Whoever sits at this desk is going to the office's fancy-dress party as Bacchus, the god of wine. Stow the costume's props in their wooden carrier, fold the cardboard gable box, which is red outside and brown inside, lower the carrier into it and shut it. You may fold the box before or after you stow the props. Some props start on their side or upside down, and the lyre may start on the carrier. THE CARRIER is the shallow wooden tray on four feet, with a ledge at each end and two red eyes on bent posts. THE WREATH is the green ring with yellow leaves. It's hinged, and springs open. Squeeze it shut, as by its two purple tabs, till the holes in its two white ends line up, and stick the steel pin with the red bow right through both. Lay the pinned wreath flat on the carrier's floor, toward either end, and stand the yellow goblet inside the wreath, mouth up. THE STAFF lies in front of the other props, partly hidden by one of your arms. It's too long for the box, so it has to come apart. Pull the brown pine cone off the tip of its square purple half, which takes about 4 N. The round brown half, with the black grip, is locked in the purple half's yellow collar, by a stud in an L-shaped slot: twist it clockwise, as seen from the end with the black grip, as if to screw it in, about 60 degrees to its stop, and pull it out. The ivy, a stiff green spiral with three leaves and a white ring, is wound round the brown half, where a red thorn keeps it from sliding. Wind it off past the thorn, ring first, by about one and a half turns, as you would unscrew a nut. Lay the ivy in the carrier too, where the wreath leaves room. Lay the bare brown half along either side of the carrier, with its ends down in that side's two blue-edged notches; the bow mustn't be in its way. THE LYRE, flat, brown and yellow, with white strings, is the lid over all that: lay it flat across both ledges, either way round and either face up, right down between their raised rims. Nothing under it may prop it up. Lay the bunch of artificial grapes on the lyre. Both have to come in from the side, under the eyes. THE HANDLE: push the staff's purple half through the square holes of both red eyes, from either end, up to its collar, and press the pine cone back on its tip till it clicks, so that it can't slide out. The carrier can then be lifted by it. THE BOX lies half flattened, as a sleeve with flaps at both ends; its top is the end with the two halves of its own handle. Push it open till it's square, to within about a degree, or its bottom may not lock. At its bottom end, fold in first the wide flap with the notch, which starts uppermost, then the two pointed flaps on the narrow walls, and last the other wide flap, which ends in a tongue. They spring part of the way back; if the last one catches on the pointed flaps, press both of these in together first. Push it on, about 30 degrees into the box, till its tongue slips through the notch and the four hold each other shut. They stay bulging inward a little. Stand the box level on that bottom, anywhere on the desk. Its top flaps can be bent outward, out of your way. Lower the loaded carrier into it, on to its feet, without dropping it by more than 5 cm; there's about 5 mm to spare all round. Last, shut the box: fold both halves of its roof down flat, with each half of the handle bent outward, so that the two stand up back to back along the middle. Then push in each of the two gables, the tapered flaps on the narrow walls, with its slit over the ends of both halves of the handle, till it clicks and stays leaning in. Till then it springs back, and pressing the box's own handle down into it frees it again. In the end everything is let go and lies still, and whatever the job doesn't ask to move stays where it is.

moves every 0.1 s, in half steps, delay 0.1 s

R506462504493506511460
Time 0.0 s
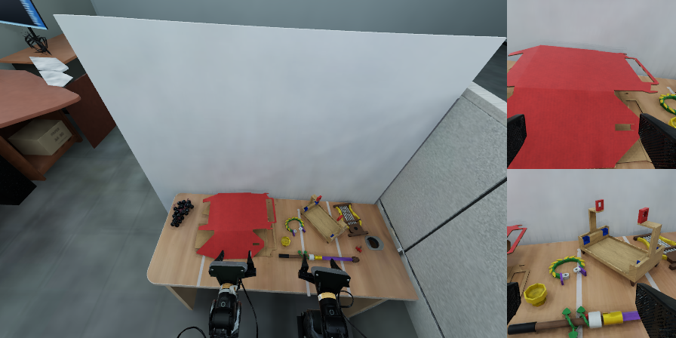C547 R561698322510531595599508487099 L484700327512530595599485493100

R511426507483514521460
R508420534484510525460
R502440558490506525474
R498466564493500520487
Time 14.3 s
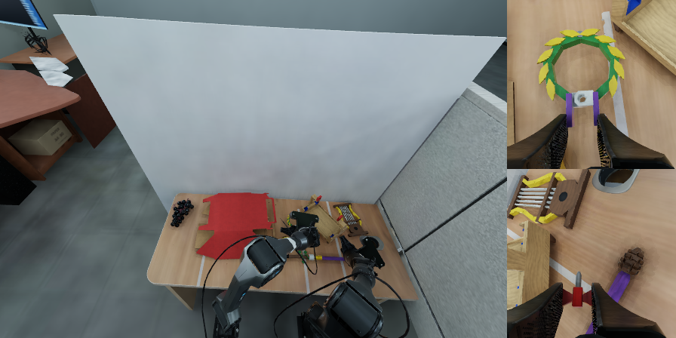C547 R599717335523578559540548422025 L549722360502585552598509481027

R448478467512508523490 L494478498504536502490
R454480471509508519490 L494480496504532502490
R446484470508508524490 L494480494504534502490
R440486466508510526490 L493480492502534500490
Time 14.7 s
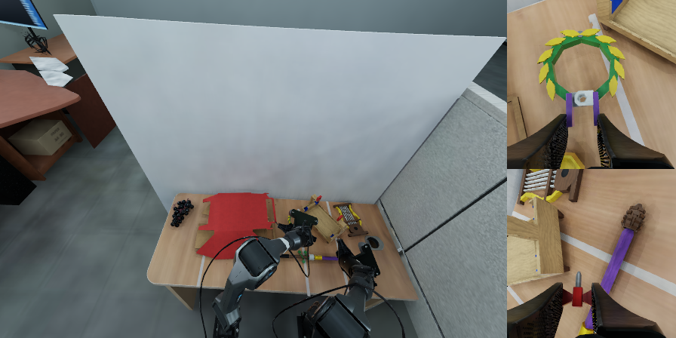C547 R589714331513577562529557423025 L547720360509585552592512464027

R448488469507510522490 L494482494502532500490
R440490472506508528490 L494480494502536500490
R434490474504510530490 L491478493504540500490
R450492479502508524490 L496480494504532500490
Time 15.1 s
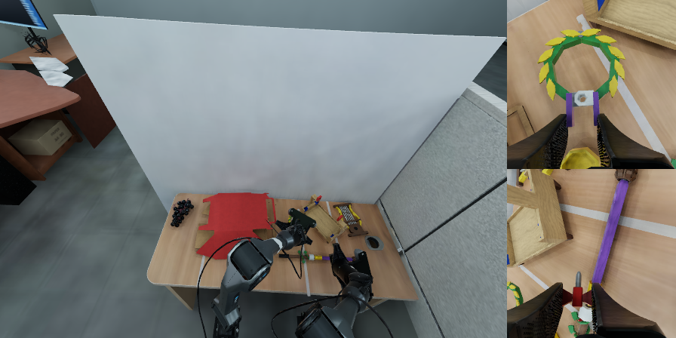C547 R579713326503577564515563424025 L544718359517585550583515446027

R449492487502508528490 L496480494504534500490
R448488496502508532490 L493478492504538500490
R444480508505510538490 L489476493504546500490
R443476518505510542490 L489474491504550500490
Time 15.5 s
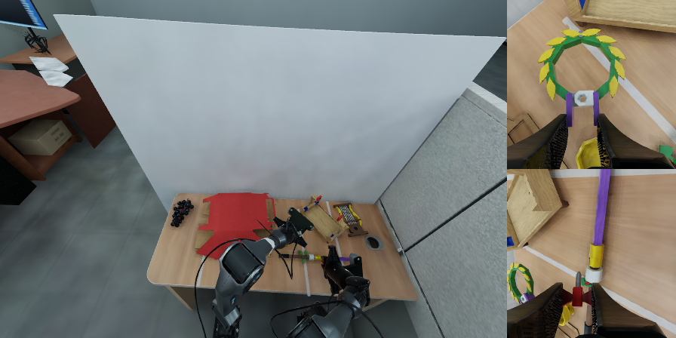C547 R569712324490576564499564423025 L542717358525586545569517430027

R450470533505510542490 L491474493504550502490
R457464547507510542490 L491474493506550502490
R462458557505510542490 L489474493506550502490
R464460561503508544490 L485476489504550502490
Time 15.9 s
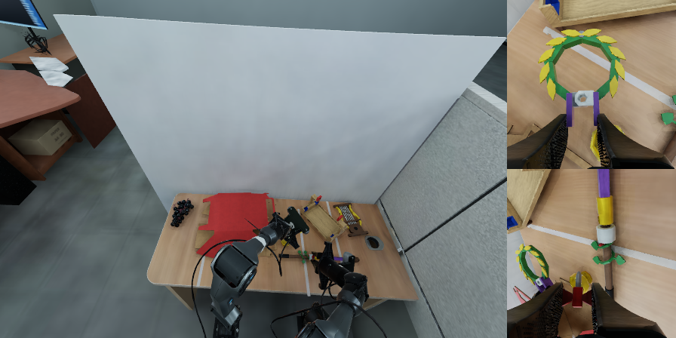C547 R559708329474571565480562424025 L539714358535586538547520414027

R460462561499508544490 L485476487502550502490
R458464561497508544490 L487476485502550502490
R454466559493506545490 L489474487504550502490
R452468559491506543490 L491468491506550502490
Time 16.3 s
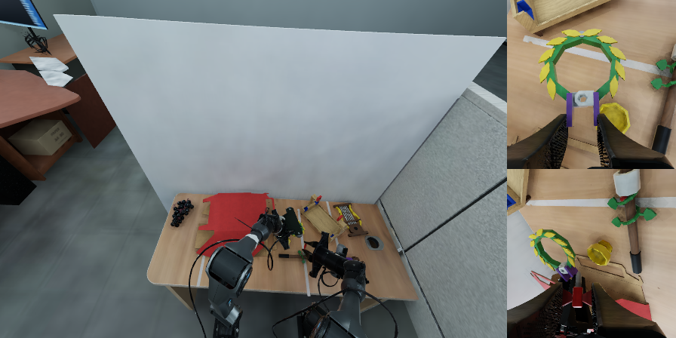C547 R551703337457564564463552423025 L535713355541587527520520404027

R450470556487506541490 L492466495506550502490
R453474551487506539490 L492468495504546500490
R467478540492506529490 L496472496504536498490
R472482534493504522490 L500478494502528498490
